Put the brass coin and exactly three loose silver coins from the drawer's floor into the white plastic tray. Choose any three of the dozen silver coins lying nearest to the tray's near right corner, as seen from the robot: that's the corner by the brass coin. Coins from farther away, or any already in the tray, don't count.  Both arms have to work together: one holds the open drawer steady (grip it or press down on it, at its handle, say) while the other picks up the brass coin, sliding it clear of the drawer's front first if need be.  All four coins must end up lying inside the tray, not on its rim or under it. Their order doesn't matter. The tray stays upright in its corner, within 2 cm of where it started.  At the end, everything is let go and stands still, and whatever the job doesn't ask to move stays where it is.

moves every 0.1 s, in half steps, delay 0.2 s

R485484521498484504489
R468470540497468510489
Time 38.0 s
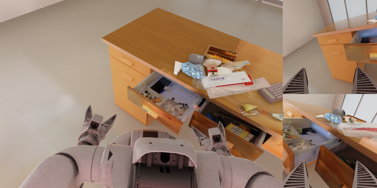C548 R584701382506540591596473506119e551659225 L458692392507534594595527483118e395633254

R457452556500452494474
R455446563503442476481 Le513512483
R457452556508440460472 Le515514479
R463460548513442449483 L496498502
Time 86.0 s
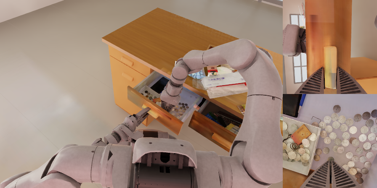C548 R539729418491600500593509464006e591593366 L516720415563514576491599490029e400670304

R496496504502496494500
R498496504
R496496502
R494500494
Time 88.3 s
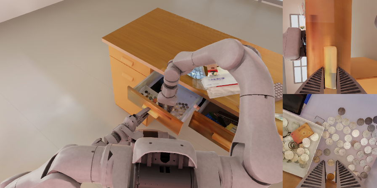C548 R539731419500600502595501470026e583592367 L516720415563514576491599490029e400670304

R502502504
R502502506
R502500506
R502500506
R502500506
R502502504502500502485
R502502506502500502485
R506500504502500500492
R504500506
R504500506
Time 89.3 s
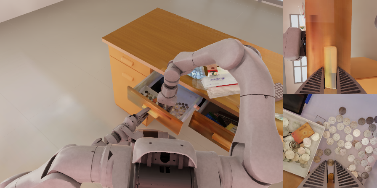C548 R539731419499600503595502470015e583592367 L516720415563514576491599490029e400670304

R504500506
R504500506502500500506
R504500506
R504500506
R504500506
R504500506
R504500506
R504500506
R504500506
R504484506
R504468506
R495442512502504500490
R483424515502508500490
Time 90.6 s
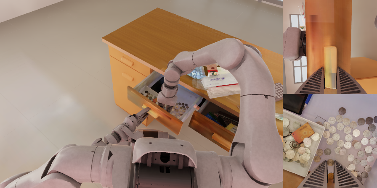C548 R539730419499600503595502470015e583591367 L516720415563514576491599490029e400670304

R456444535502514500490
R437472550502518500490
R433510548502518500490
R438534542502518500490
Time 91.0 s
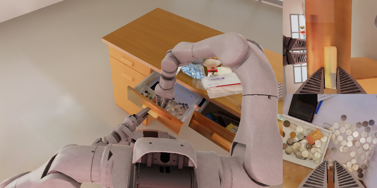C548 R533718423499600503593502463015e581588366 L516720415563514576491599490029e400670304

R463540524500514500490
R486538509500510498490
R502522504500506498490
R504510504
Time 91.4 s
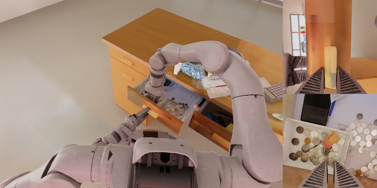C548 R522723429499600504589503454015e574598370 L516720415563514576491599490029e400670304

R504502504
R504500502e494492498
R504500504
R500498506
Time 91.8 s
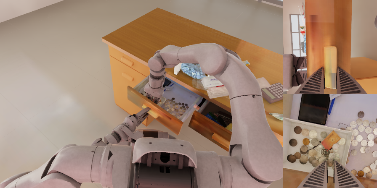C548 R522725429499600503588502452015e573600370 L516720415563514576491599490029e400670304

R498498504
R500498504
hold
hold
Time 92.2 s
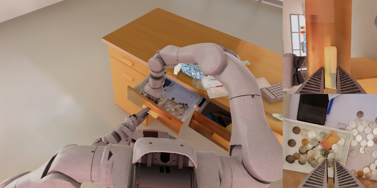C548 R522725429500600503588502452015e572599370 L516720415563514576491599490029e400670304

hold
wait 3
R500498500500500500514
R500494500500500500509
R504478494500504504507
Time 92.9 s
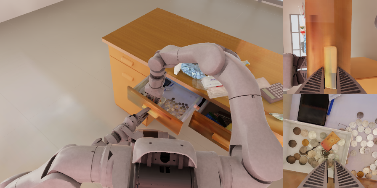C548 R522725429500600504588502452015e572599370 L516720415563514576491599490029e400670304

R507462490498508508500
R527464472499512512500
R539474454499516514500
R551486439499518514500e564428464
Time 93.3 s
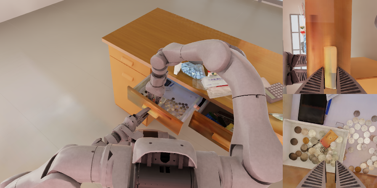C548 R523721427495600503586505450023e576594368 L516720415563514576491599490029e400670304

R551490439499518514500
R543514448499516512500
R534536458499514512500
R521546477500506506500
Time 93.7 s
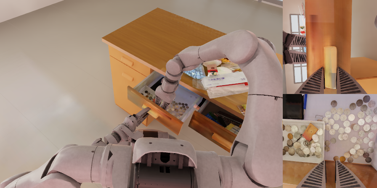C548 R532720415486599502579513440023e587583363 L516720415563514576491599490029e400670304

R509544489e523534509
R504530494e517530509
R506516494
R504506496
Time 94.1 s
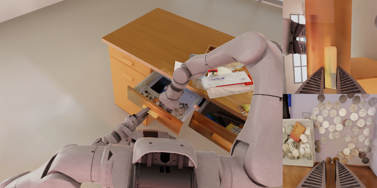C548 R534726412481598504576517437023e593584362 L516720415563514576491599490029e400670304

R504504496
R504504496
R502504496
R502504498
hold
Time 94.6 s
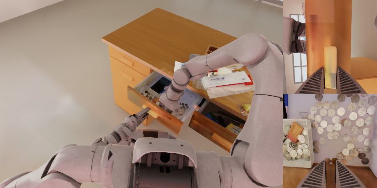C548 R535727411482598503576516437023e594585362 L516720415563514576491599490029e400670304

hold
hold
hold
R500502500500500500482
R500504500498500500482
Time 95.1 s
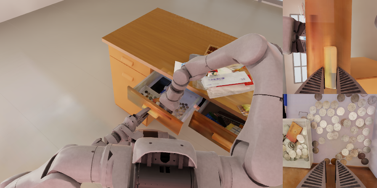C548 R535728411482598503576516437023e594586362 L516720415563514576491599490029e400670304

R500504500
R498504498500500502506
R498506498500500502506
R498508500500500500506e512516501
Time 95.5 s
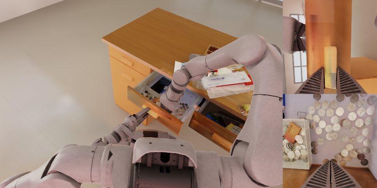C548 R535728411482598503576515437000e594587363 L516720415563514576491599490029e400670304

R500508500500502500505e512516501
R500506500500502500505
R500506500500500500505
R498504500500500500505
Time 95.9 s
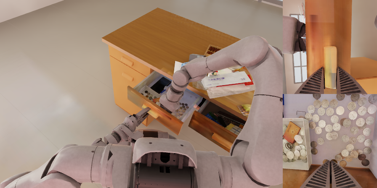C548 R535730411482598503576516437000e595588363 L516720415563514576491599490029e400670304

R498504500500500502505
R498502502500500502505
R498502502500500500505
R498500500500500500505
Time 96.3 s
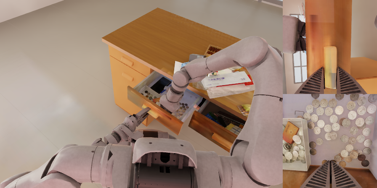C548 R535730411482598503576515437000e596589363 L516720415563514576491599490029e400670304

R498500500500500500505
R498500500500500500505
R498500500500500500505
R498500500500500500505
R498500500500500502505
R500500504500500502505
R503502510500500500505
R503502516500500500505
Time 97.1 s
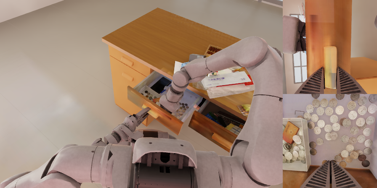C548 R535731411482598503576515437000e596589363 L516720415563514576491599490029e400670304

R505502518500500500505
R505500518500500500505
R507500518500500500505
R507502518500500500505
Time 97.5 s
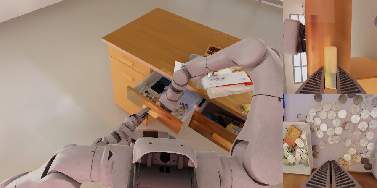C548 R536730414482598503576516436000e596591364 L516720415563514576491599490029e400670304

R507502518500500500505
R507500520500500500505
R507500520500500498505e506520504
R505502518500500498505
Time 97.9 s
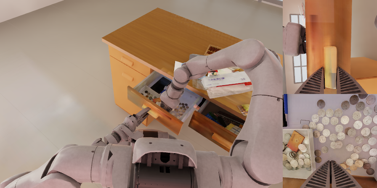C548 R537730418481598503575516436000e596593364 L516720415563514576491599490029e400670304

R505502518500500500505
R505500514500500500505
R502498504500500500505
R502488500500500500505
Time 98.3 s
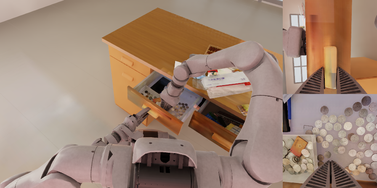C548 R537730421482598503576516437000e596595365 L516720415563514576491599490029e400670304

R502478500500500500505
R504482498503486490505
R502490492505472480505
R499496488505464476528
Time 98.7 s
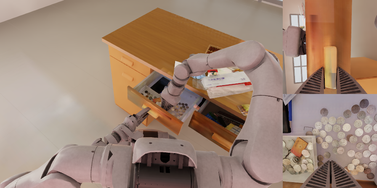C548 R538729421484599503577514438000e596595365 L516720415563514576491599490029e400670304

R501498490505462476528
R500496496503478484516
R496496500502492494500
R500496506
